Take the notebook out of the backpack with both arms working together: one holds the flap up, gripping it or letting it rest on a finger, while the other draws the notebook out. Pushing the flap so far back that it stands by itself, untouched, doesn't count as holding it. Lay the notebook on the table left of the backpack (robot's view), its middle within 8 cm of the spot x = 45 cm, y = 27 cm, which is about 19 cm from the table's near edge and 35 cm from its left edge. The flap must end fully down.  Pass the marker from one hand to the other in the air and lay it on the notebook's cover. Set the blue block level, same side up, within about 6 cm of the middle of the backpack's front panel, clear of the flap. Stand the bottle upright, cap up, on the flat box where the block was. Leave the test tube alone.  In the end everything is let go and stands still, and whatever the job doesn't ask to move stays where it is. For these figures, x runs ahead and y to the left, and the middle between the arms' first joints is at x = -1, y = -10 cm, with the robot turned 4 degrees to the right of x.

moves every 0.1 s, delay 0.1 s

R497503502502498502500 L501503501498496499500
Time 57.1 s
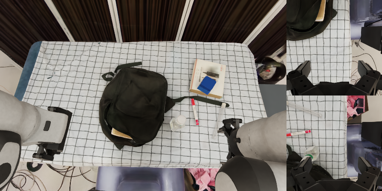C569 R560633258498600500492500400085e552549140 L434633268500600499491499400085e426549151

R494506504504496504500 L503507502497492499500
R486515508509491508500 L506515505493484498500
R480521511513486511500 L508519507491477497500
R474527513517483514500 L510523509489474496500
R472529515518482516500 L510523509489472496500
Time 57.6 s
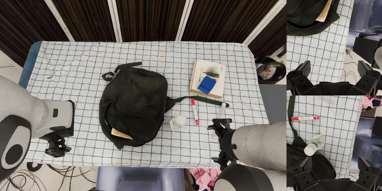C569 R555638262487599511505512401085e555550138 L436639269504599491515490402085e428546158

R471529514518481517500 L511524509488472496500
R471530513518481517500 L511524510488472496500
R471529510520482516500 L511524510489471496500
R470530507521484515500 L511524510489471496500
R469530501524488512500 L511524508489472496500
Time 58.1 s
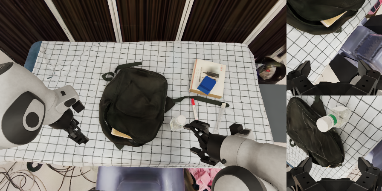C569 R538654268449580533530553421085e580553145 L442653273523594475565466432085e429541180

R469530499528490511500 L511524510489472495500
R468532493532490511500e644624567 L511524510489471495500
R461544485536488513500e669742566 L510524509489471496500
R453561471533486512500e639785549 L510523509489474496500
R439581456530482510500e592776531 L510522509490475496500
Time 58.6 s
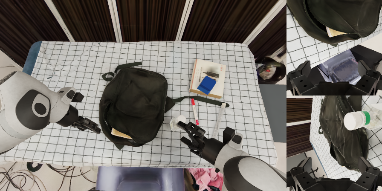C569 R533654276436551558526585454085e612574156 L448666277545586474586451484085e429542195

R428587448522479507500e551729524 L507516507493483497500
R423577449518479505500e522676518 L504510504497490499500
R431556458513482504500e506626515 L503502502499495500500
R451533471508488503500e497577510 L502501501
R484512491503497501500e497528503
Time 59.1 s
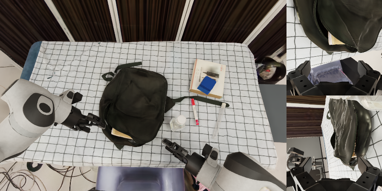C569 R516675264422529556523596481085e633631160 L450672279553582478585448509085e428543202

R509499505
R502498499
R498500498
R501501502e501497503
Re501497503
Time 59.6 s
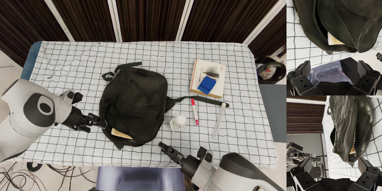C569 R515676263422529556523596483085e632638160 L451672279553582478585448509085e428543202

hold
hold
hold
hold
R496505504 L500500500500500500460
R492509509 L500500500500500500460
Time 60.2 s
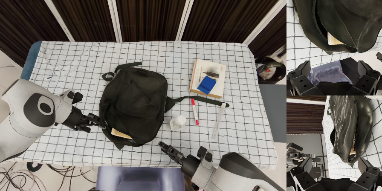C569 R515676264422529556523596483085e632639162 L451672279553582478585448509083e428543202

R485514517e499524532 L500500500500500500463
R482517522499501500500e500514543 L500500500500500500473
R482511518 L500500500500500500482
R484505513 L500500500500500500493
R488501511
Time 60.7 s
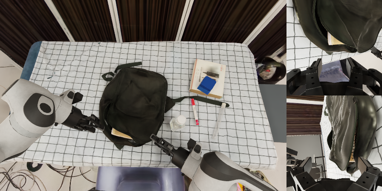C569 R508682272423529556523596482085e632646177 L451672279553582478585448509045e428543202

R487500512
R489494509
R493488508
R499480509e503477519
R500477510e503468521
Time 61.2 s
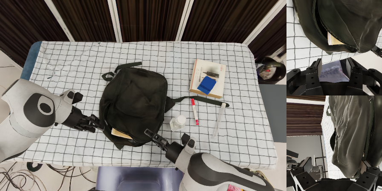C569 R503679277423529557523596482085e631644190 L451672279553582478585448509045e428543202

R499473516
R500470523
R506474528 L503505503500501501500
R509477528e500456510 L506510506500501503500
R508483522e499462505 L512522514500503507500
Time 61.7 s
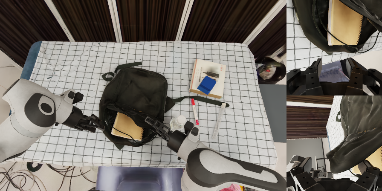C569 R504665287423529557523596483085e632629199 L452673280552583478585448508045e428543203

R505487516 L515530520501505509500
R501495506 L514526518500504507500
R501499503 L508517512500502505500
L499504505
L499500502
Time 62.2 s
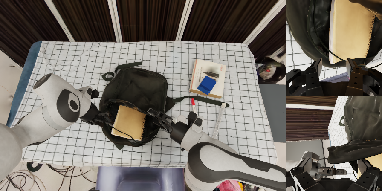C569 R506661293423529557523596482085e631619200 L458684287541588477591458503045e431546215

hold
hold
L503505502
L506510505
L511520510
L515525512
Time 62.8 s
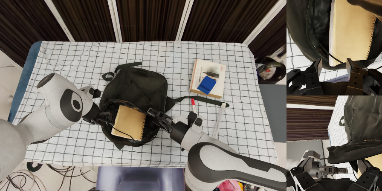C569 R506661293423529557523596482085e631619200 L458685287540588477591459503045e431547216

L513522508
L510517503
L507513499
L508515498
L509512498
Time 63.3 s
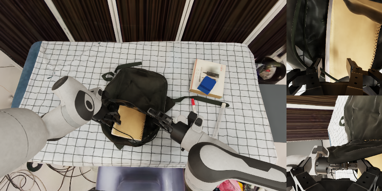C569 R506661293423529557523596482085e631619200 L465695290540588476591459503045e433552226

L509508498
L508506497
L509506498
L508506498
L506506499
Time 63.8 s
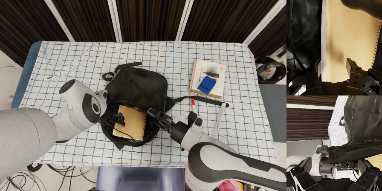C569 R506661293423529557523596482085e631619200 L469699288540588476591459503045e434553228

L502504500
L501502500
L501501501500501500490
L501501501500501500490
L499499501498499497460
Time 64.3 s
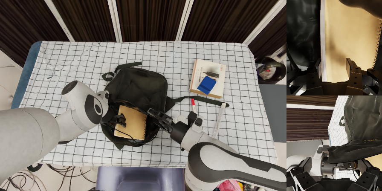C569 R506661293423529557523596482085e631619200 L470700288540588476591459503043e435554228

L497499499496497494461
L493494500493494487461
L491489502492492483464
L490488503491491480469
L491490502490492481474
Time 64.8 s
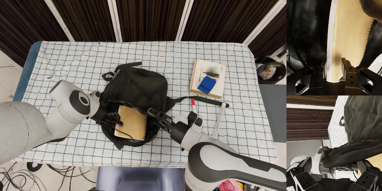C569 R506661293423529557523596482085e631619200 L469696288557578473582445515026e430555231

L493493502490493480477
L493493503490493480479
L493493503490493480481
L493492502490493481483
L494494503493495486484
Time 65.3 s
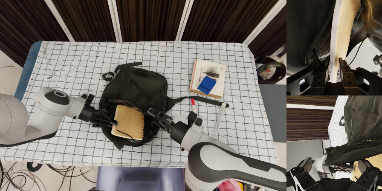C569 R506661293423529557523596482085e631619200 L464691288586542471551424541015e418563240

L496495503496497490485
L500495503498499495485
L501496502
L500498501
L500498501
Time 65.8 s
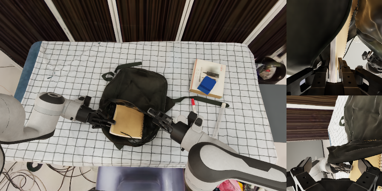C569 R506661293423529557523596482085e631619200 L463690288591530473540422548014e413568244

L500498501
L500498501
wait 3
L497497495
L495495489498501501490
L490491479497502502490
L488488473496502503490
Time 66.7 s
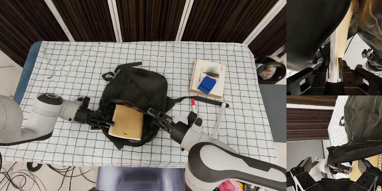C569 R506661293423529557523596482085e631619200 L462688286591530472541423549014e413566242

L485484470499504507490
L484482469502507511490
L478478472502507506490
L472478473501506499490
L460482476501505492490
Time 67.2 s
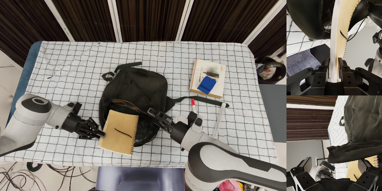C569 R506661293423529557523596482085e631619200 L452678271585539463552427544014e416555229

L455481480502505490490
L449487495506500494490
L443498508510493499490
L448504512510491501490
L457504509508493500490
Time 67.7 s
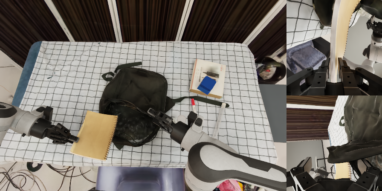C569 R506661293423529557523596482085e631619200 L426672268589535471544418537014e407555226

L473504509505497500490
L483502507503498500490
L494501502
hold
hold
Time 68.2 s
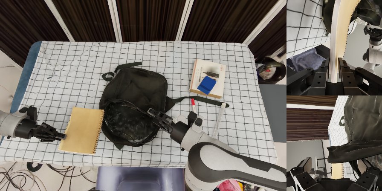C569 R506661293423529557523596482085e631619200 L415673271591537478542416533014e403557226

hold
R498505494 L495503502501500500490
R496509488 L489505504502499500490
R493517478 L473510508505496500490
R492521473 L461513511508493500490
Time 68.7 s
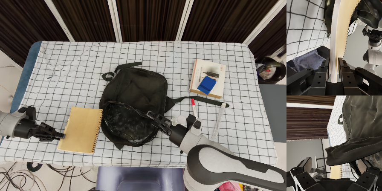C569 R505664289423529556523596482085e632622200 L412675272591537481542415531014e401559227

R495526472 L449517514509491501490
R498527476e501521491 L445519517510492501490
R502526482e501513490 L452524517510493500490
R502523486 L461527514509494499490
R504518491 L481533506507497499490
